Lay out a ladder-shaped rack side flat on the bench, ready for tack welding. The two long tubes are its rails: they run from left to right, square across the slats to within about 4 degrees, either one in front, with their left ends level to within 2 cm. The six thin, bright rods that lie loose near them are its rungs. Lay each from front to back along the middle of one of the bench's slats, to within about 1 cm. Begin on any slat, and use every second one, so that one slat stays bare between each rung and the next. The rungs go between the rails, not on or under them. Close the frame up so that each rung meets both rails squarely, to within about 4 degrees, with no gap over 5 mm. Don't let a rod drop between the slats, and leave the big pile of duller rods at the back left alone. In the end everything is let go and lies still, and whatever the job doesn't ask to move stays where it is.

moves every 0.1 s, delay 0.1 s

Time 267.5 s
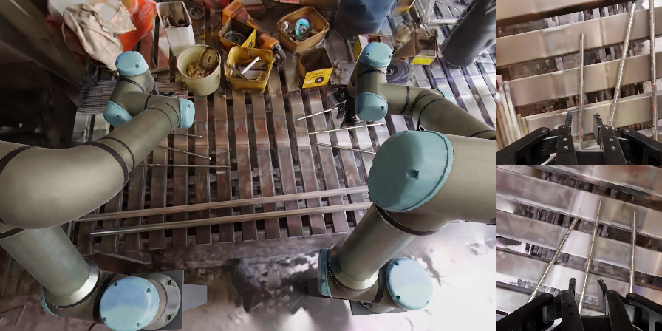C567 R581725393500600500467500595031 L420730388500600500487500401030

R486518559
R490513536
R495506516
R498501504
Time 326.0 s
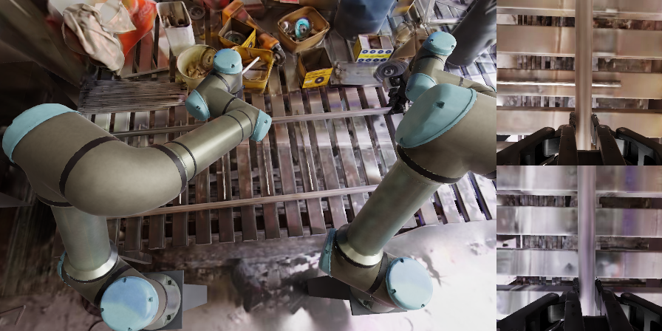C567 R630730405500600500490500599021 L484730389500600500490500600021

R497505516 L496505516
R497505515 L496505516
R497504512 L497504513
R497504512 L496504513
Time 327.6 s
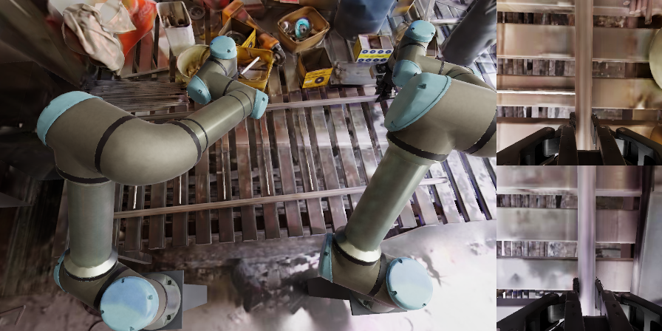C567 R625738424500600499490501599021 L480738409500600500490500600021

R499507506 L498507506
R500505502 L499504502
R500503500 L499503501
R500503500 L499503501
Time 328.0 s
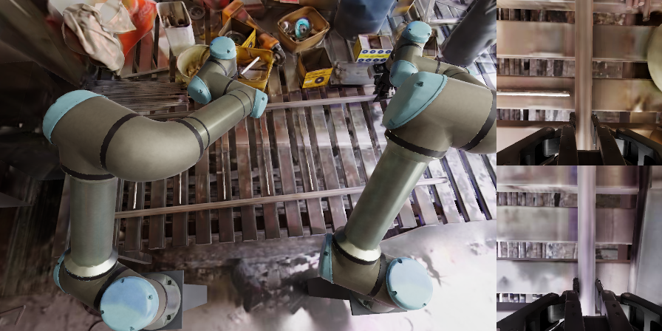C567 R625740426500600500490500599021 L479740411500600500490500600021

R500502499500500501516 L499502500500499500515
R500501500500500501516 L499501500500499500515
R501501496500500500516 L500500497500499500515
R501500493500500500509 L500500494500500500509
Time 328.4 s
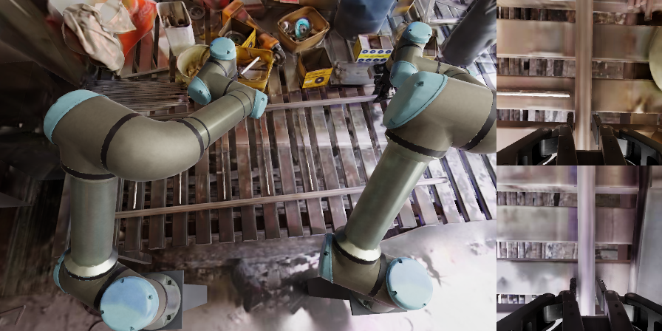C567 R625741426499600500490500600033 L479741411500600500490500599031

R501500490 L501500491
R501498492 L502499491
R500499491 L502499491
R501499491 L502499491
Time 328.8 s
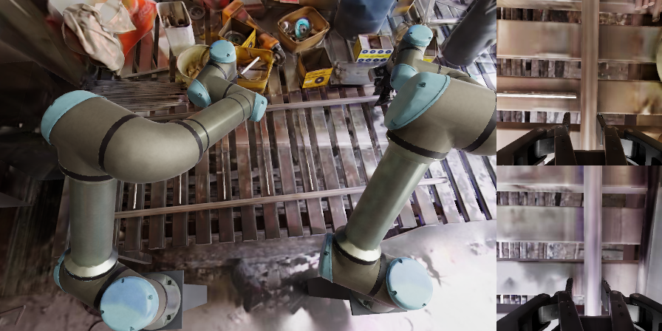C567 R625741423499600500490500600037 L479741408500600500490500599036

R501499491 L502499491
R501499491 L502499491
R501499491 L502499491
R501499491 L502499491
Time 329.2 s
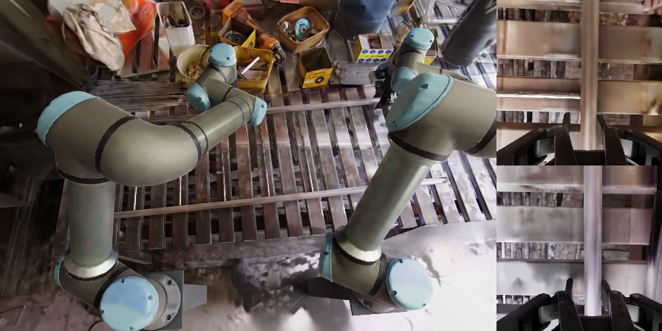C567 R625741420499600500490500600037 L479741405500600500490500599036

R501499493 L502499492
R500499495 L501499494
R500499497 L501499497
R500499499 L501499498
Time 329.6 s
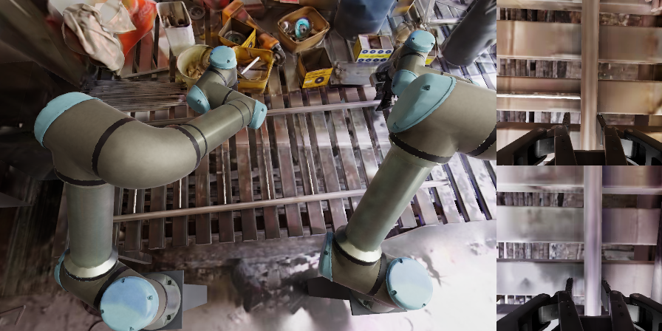C567 R626741418499600500490500600037 L479741403500600500490500599036

R501498502 L501497501
R500496504 L501495503
R500480504 L500482504
R498467502 L500470503
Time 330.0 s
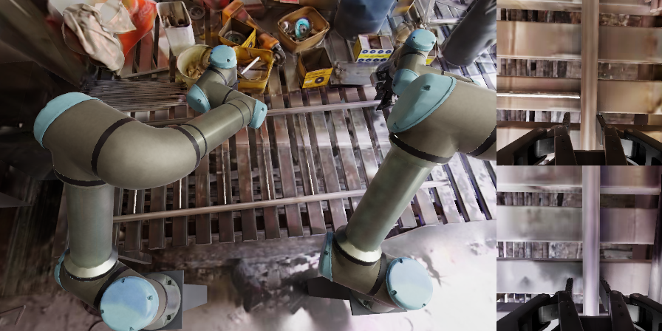C567 R626740419500600500490500600037 L480740403499600500490500599036

R485454494500493500505 L490457497500495499505
R472452486500487500505 L481453491500489499505
R459454478500481500510 L468453485500483500511
R456458476500481500506 L464457481500481500506
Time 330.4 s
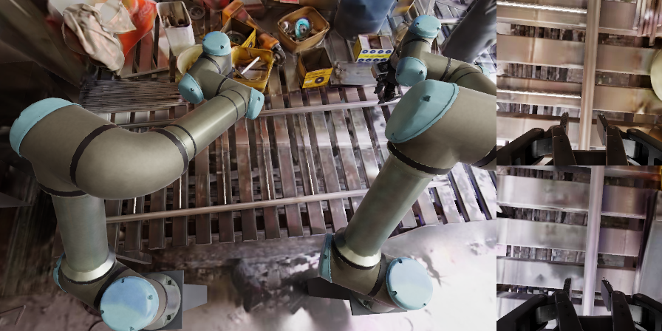C567 R619725416499600500480500598043 L476726401500600499482501598041

R454461475500480500512 L461460480500479500512
R454461475500480500507 L461460479500479500506
R454460475500480500512 L462460479500479500512
R453460475500480500506 L461459479500480500506
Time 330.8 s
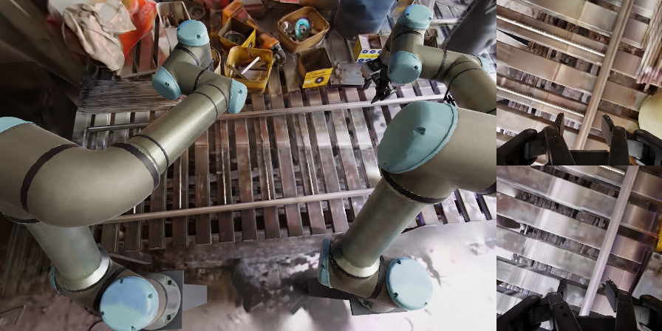C567 R603711408500600500457500590055 L462711394500600499458501591053

R454460474500480500512 L461460480501479500512
R454461474500479500506 L461460479500479500506
R454460474500479500512 L461460479500479500512
R454461475500479500506 L461459479500479500507
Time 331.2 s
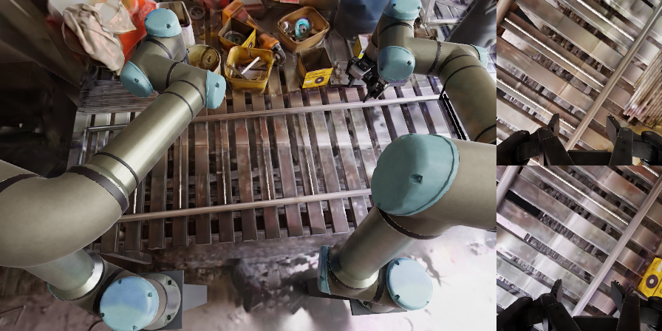C567 R586696399500600500436500576067 L448697387500600500436500577065

R454460475500480500512 L462459480500479500512
R455460476501480500506 L462459480500479500507
R454459475501480500512 L462459480500480500512
R455460475500480500506 L462459480501480500506
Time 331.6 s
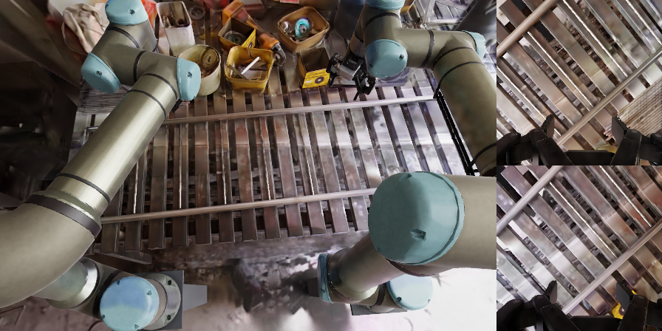C567 R570683390500600500418500558079 L434683379500600499418501558077

R460465479500483500509 L468465483501483500509
R468471483500486500500 L473471486500485500500
R482484490500492500500 L485484493500492500500
R492492495500496500500 L493492497500496500500
